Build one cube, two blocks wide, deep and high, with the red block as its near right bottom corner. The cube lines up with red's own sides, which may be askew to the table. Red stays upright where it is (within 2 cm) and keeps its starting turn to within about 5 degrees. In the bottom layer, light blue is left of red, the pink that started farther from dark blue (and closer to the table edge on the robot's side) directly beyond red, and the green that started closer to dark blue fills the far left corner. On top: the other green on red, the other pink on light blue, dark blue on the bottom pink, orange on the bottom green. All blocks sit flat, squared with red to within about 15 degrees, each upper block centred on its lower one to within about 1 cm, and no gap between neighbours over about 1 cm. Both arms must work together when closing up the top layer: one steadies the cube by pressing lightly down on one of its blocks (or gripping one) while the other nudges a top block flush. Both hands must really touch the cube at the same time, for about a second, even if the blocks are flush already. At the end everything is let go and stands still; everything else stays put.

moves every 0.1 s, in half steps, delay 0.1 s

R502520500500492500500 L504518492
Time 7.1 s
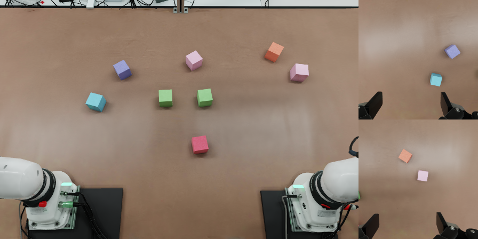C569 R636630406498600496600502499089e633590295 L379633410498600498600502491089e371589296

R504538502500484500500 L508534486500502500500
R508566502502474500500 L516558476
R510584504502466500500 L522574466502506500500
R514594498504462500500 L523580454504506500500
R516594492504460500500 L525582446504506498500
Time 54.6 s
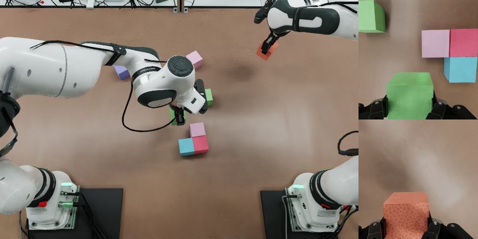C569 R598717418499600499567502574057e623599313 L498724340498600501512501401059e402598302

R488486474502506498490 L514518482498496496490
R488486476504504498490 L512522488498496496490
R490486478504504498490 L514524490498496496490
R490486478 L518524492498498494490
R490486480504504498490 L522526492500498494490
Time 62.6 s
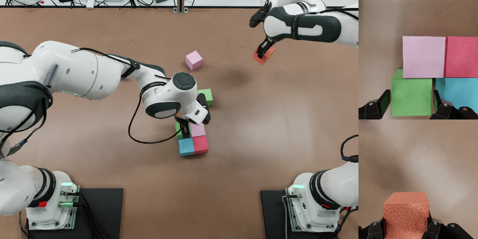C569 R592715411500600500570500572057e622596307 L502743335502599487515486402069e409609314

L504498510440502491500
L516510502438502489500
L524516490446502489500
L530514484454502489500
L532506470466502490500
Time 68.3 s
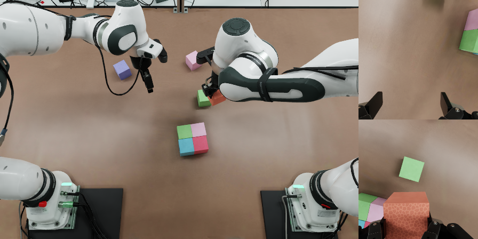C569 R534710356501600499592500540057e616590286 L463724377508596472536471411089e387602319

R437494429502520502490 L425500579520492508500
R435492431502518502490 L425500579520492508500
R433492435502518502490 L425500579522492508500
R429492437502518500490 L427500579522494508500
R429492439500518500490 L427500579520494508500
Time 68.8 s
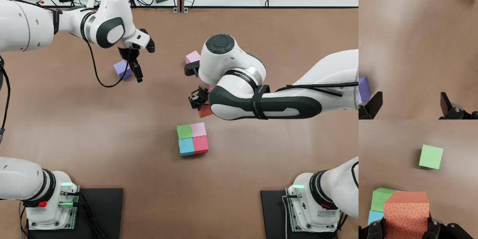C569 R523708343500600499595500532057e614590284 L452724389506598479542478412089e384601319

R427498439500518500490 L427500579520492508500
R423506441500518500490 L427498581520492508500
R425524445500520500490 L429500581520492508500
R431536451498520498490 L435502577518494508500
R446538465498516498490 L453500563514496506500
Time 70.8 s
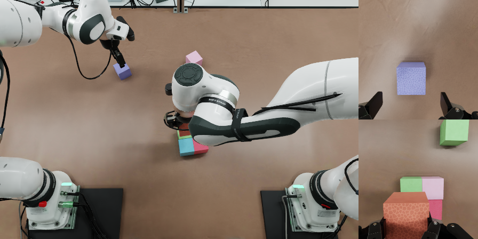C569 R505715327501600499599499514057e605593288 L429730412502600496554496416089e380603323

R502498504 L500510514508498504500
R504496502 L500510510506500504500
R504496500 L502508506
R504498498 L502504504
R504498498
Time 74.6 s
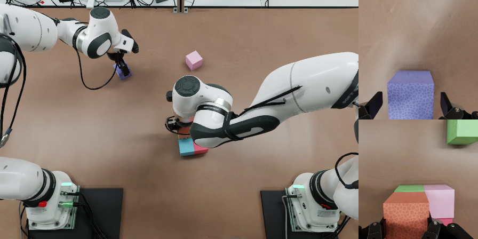C569 R505734330500600500599500513057e598600297 L429749414500600500554500416089e383611331

R500504500
hold
hold
hold
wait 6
R500498500500500500533 L500500498500498500460
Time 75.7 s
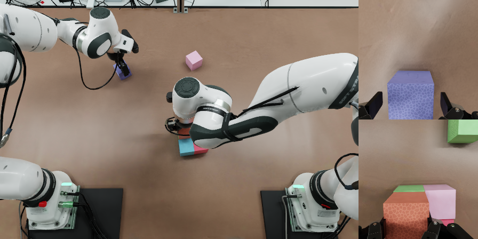C569 R505735330500600500599500513057e597600297 L429749414500600500554500416089e383611331

R500498500500500500533 L500500498500498500460
R500498500500500500533 L498500498500500500460
R500498500500500500525 L500500498500500500460
R500498500500500500513 L500500498500500500460
R500498500 L498500498500500500460
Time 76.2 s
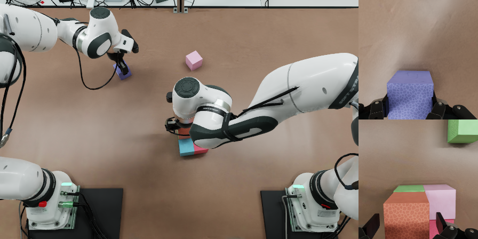C569 R505735330500600500599500513088e597600297 L429749414500600500554500416059e383611331

R500498500 L498500498500500500460
R500498500
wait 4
R504480502 L500480498
R506460504 L498460498
R516438514 L500430498
R528420520 L502406494
R542422527 L508388484
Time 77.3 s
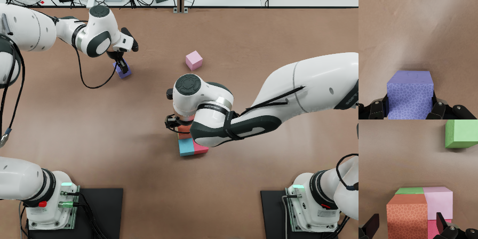C569 R505730332500600502599500512089e599598296 L429746415499600501554501416059e383610329

R552428533494498500500 L514382476
R563448539492498500500 L524388466
R571466541492498500500 L529398458494500496490
R575482541490498500500 L541414445494504496490
R577490543490496500500 L547426437494508496490
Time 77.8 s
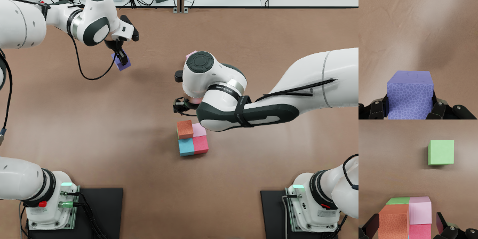C569 R514718343500600504599499512089e607594292 L433727413499600502554503416059e382602320

R577496543492496500500 L557442429494510498490
R577498545492498500500 L563452423494512498490
R575498543492498500500 L567462419494510498490
R573498543492498502500 L569470417494508498490
R571496545492498502500 L569476417494508498490
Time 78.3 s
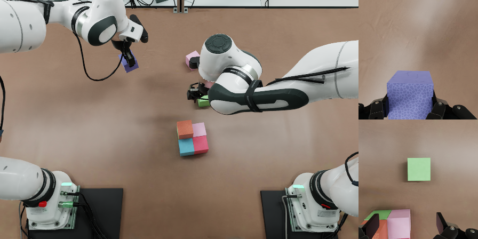C569 R527717356501600503599498512089e611592292 L445718403499600502548502412059e384598314

R571496545492498502500 L569478419494508498490
R571496545492498502500 L567480419496508498490
R571498543492498502500 L567480421496506500490
R569498543492498504500 L567480421496506500490
R567498543492498504500 L567478421496508500490
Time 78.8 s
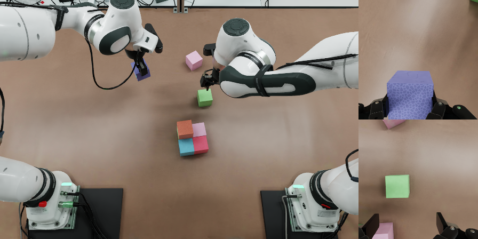C569 R542716371502600503599498512089e614592294 L461716390500600502542501409059e388597310

R567496545492498504500 L565478423496508500490
R565496545492498504500 L563478425496508500490
R561496547492498504500 L563478427496508500490
R557494549492498504500 L563478427496508502490
R545494541492496504500 L565478429496508502490
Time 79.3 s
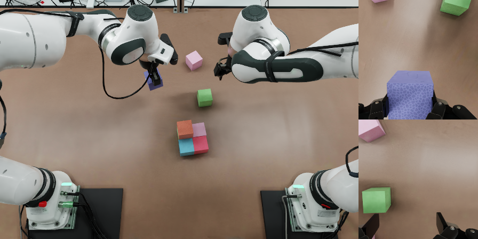C569 R555716382502600503599497512089e617592295 L474715378501600501537501407059e391596307

R532498532492496504500 L567476433498508502490
R512502514490496506500 L569476437498508502490
R498504502490498506500 L569476439498508502490
R488506494490498504500 L571478441498508502490
R486506492490498504500 L573482443498508502490
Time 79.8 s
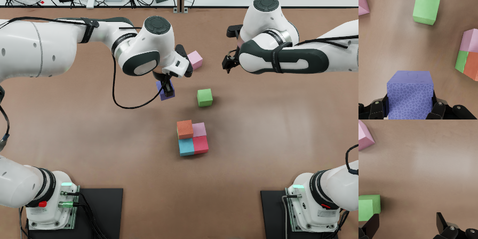C569 R562714388502600504599497512089e618592296 L488712364501600501532501405059e395597305

R486508492490498504500 L577486443498510502490
R486508492492498504500 L579490443496510502490
R486508496492496504500 L581492443496510502490
R490508498494498502500 L583492445496508502490
R492506500 L583490445496508502490
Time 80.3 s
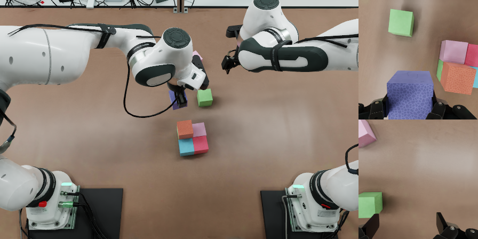C569 R561715387501600501599499513089e618592297 L500711353501600502526501403059e399598304

R496504502 L583490445496508502490
L583490445496510502490
L583490445496508502490
R504496498 L561492461496506504490
R504496498 L556498467496506504490
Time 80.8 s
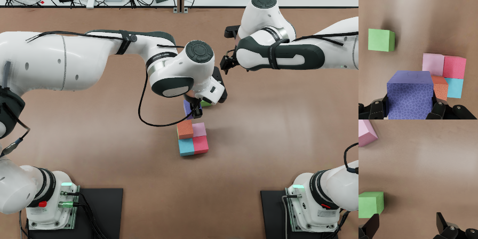C569 R560716387500600499599500513089e617593298 L513709342501600502521502402059e405601305

R504496498 L550502471496506502490
R502496498 L550504471496504502490
R502496498 L540504477496504502490
R502496498 L534508482496504502490
R502496498 L526512488496504502490
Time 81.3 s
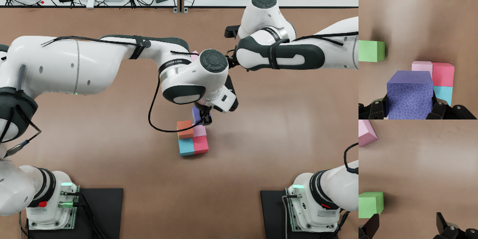C569 R560716387500600499599500513089e617593298 L521711336501600501517501401059e410605306

R502496498 L522514490496504502490
R502496498 L520514492
R502496498 L522512492
L522510492498504502490
L522506494
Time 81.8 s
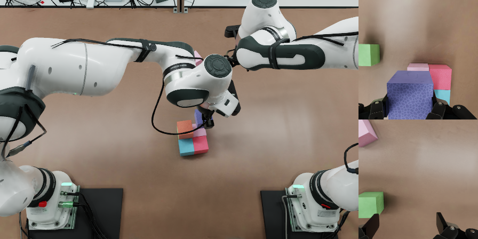C569 R560715387500600499599500513089e617593298 L523714334500600501515501401059e412607307

L518506496
L514506498
R502504498 L512504500
R502504498 L512500502
R502504498 L512498502
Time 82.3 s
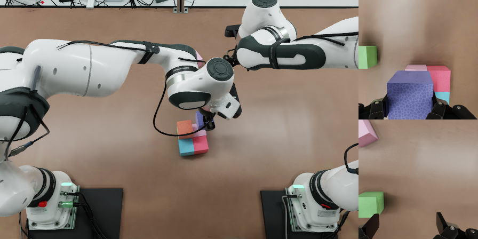C569 R560715387500600499599500513089e618593298 L524716333500600501514501401059e414608308

R502504498 L512496502
L512496502
L512496502
L510498502
L506500500
hold
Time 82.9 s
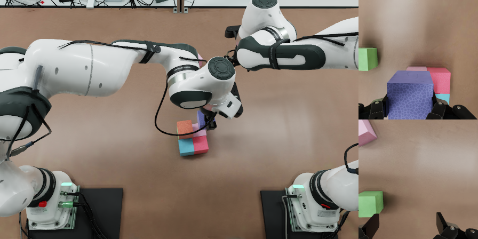C569 R560716386501600499599499513089e618593298 L525715334500600500514500401059e414609308

hold
hold
L498498498
L498498498
L498498498
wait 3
L496498500
L496498500
L496498502
L496518500
L496536500
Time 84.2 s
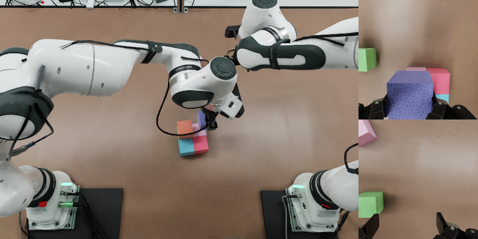C569 R560715387500600499599500513089e618593298 L526716333499600500514500401059e415610309

L498558498
L500576498
L504582500
L504578500
L504558500
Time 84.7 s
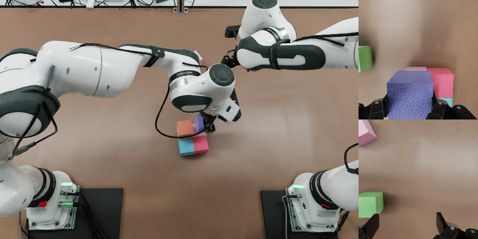C569 R560716387500600499599500513089e618593298 L524726333498600500514500401059e417612311

L498538500
L492524498
L486516498
L480514498
L482510500
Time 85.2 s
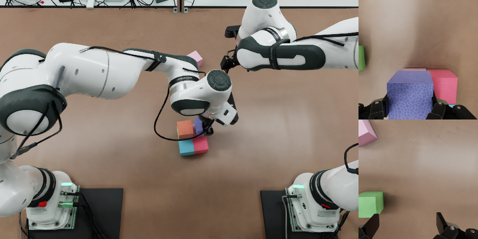C569 R560716387500600499599500513089e618593298 L524731332498600499514499401059e418614312

L478508502
L476504504
L478504504
L480504506
L484506506
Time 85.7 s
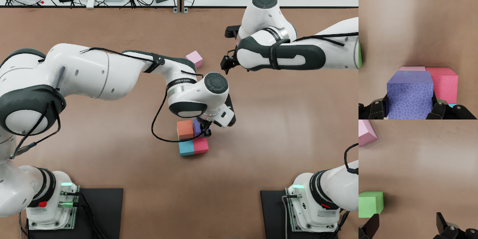C569 R560716387500600499599500513089e618593298 L522733332498600499514499401059e417614312

L486508506
L488508506
L490506506
L490504506
L492502504
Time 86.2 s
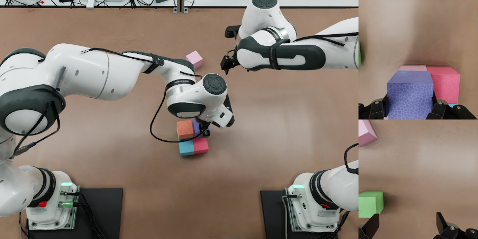C569 R560716387500600499599500513089e618593298 L521734332498600499514499401059e417614312

L492502504
L492502504
L490500504
L490498504
L492496502
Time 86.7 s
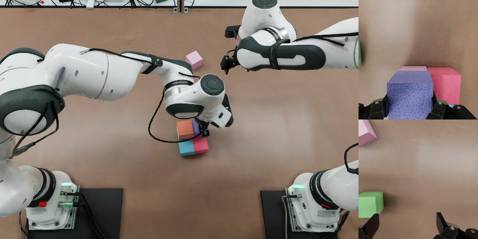C569 R560716387500600499599500513089e618593298 L521735332499600500514500401059e417613312

L496498500
hold
hold
L504502500
L504502500
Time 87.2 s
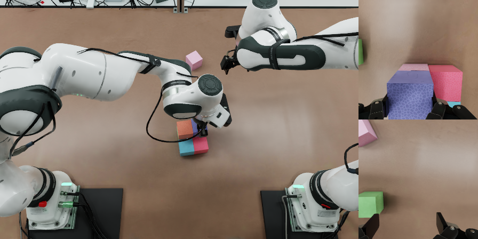C569 R560716387500600499599500513089e618593298 L520734332499600500514500401059e416612311

L504502500
L504502500
L504502500
L504502500
L504502500
L504502500498498500531
L504502500498498500531
L504502500498500500531
L504500498498500500522
L504500498498500500509
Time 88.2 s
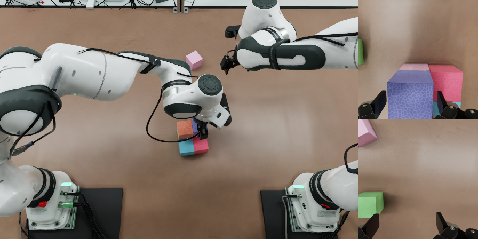C569 R560716387500600499599500513089e618593298 L520734333499600500514500401085e416612311

L504500498
L504502498
L504502498
L504502498
hold
hold
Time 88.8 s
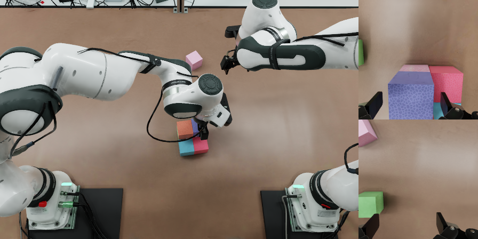C569 R560716387500600499599500513089e618593298 L520734333500600500515500401089e416612311

L500500496
L496480498
L494460500
L482436508
L466416518
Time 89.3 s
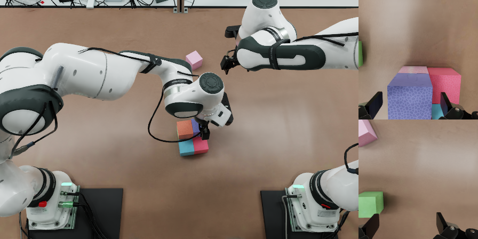C569 R560716387500600499599500513089e618593298 L522732332500600498515498401089e415611311

L444412533502496502500
L427416545504490502500
L411434549504486502500
L399452549504486502500
L391470547504486504500
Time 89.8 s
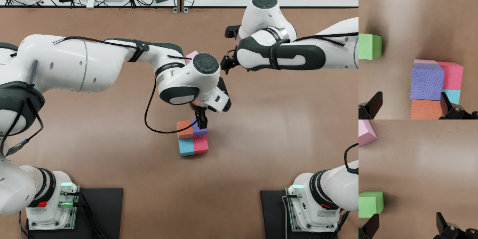C569 R560716387500600499599500513089e618593298 L515719341501600498522498402089e408605309

L391478547504488504500
L393486547504488502500
L397488547504488502500
R484504494 L399490551504488500500
R466508486 L399490553506486500500
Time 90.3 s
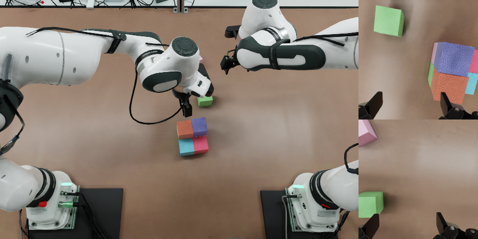C569 R560716387500600499599500513089e617593298 L500717350499600497530498405089e401600307

R442516477 L399490553506486498500
R420522469 L399490553506486498500
R406530467 L399490551506486500500
R402536471 L399490551506486500500
R402540477 L401488551506486500500
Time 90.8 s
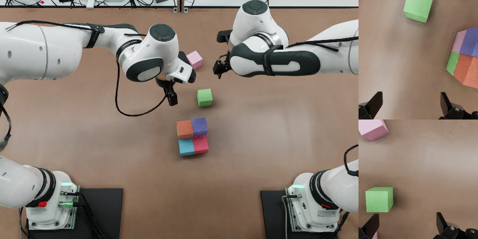C569 R551716381500600499599500514089e615593298 L486717361500600497540497408089e395597305

R404542483 L401488551506486500500
R406548491 L401488551506486500500
R412550495 L407490547506488500500
R430546503 L424490533506492500500
R446546507 L434492525506492498500
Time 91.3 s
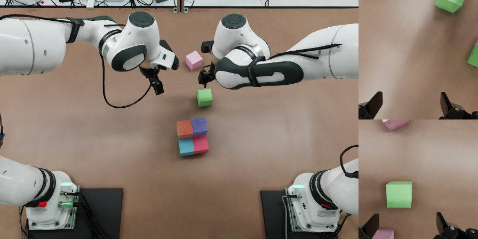C569 R536722374499600499599501514089e610596301 L471716372499600497548498412089e390595304

R458542513 L444492519506494498500
R464540512 L446492517506494500500
R468536512 L448492517506496500500
R468532510 L452490515506496500500
R472526512 L462490506
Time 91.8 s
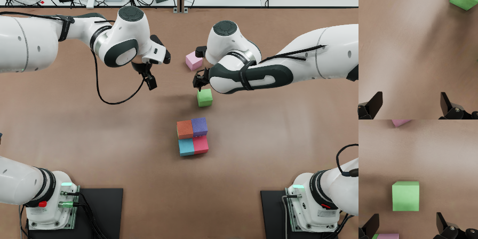C569 R532728373499600498599501514089e607599304 L464716377500600497552498415089e388594303

R474522512 L464492504
R478520514 L466492504
R478520514 L462492506504498500500
R480520514 L460492509
R480520512 L462492506
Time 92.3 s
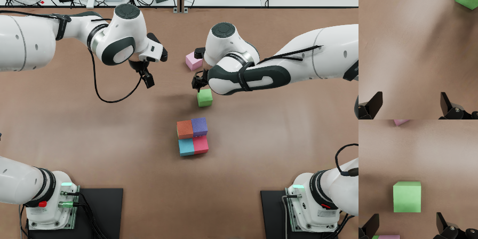C569 R531729373499600498599501514089e606599305 L462716378500600497553498415089e388594303

R480518512 L466492502
R480516512 L472492498
R480516512 L476490496
R480516512 L476490494
R480514510 L476490494
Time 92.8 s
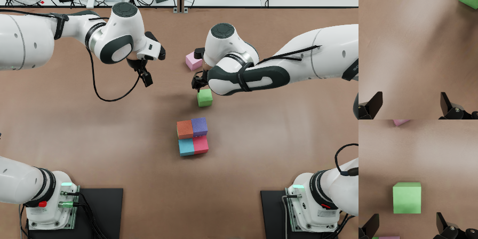C569 R531730374500600499599500513089e606600306 L460716379500600497554498416089e387594303

R484512508 L478492496
R492506506 L484494496
L490498498
R502496500
R504494498
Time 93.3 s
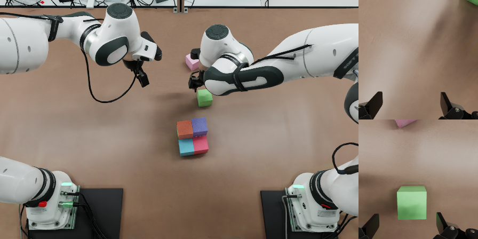C569 R528732375500600499599500513089e604602308 L457714379499600500554500416089e386592300

R506494496 L504504504
R506494496 L506502504
R506494496 L506502504
R506494496 L506502504
R506494496 L506502504
R506494496 L506502504
R506496496 L506502504
R508498496 L506502504
R508500494 L506502504
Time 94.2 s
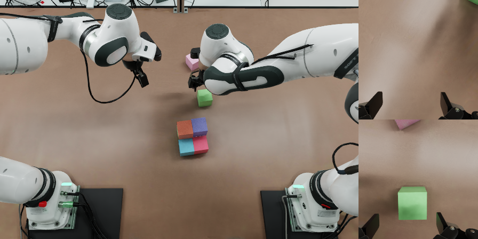C569 R528732375500600500599500513089e604602308 L457714378500600500554500416089e386592300

R508500494 L504502502
R506500496 L504502502
R504500498
R506520498
R506538498500502502500
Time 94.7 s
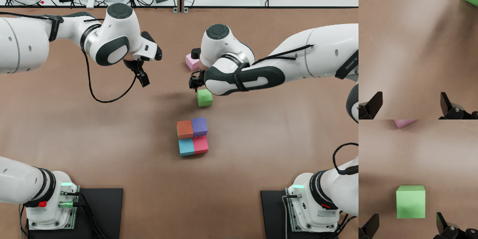C569 R529732375501600499599499513089e604602308 L458715379500600499554499416089e386592301

R504558500
R498568504
R492570508
R486568512
R484560516
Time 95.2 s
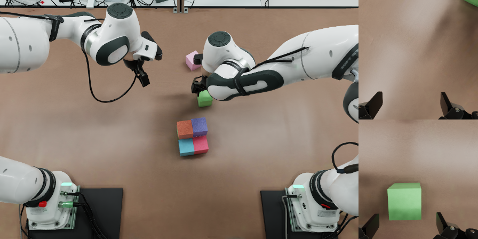C569 R532739372501600498599499512089e604603309 L458715379500600499554499416089e386593301

R486552518
R486544518
R486538520
R486536520
R486536520
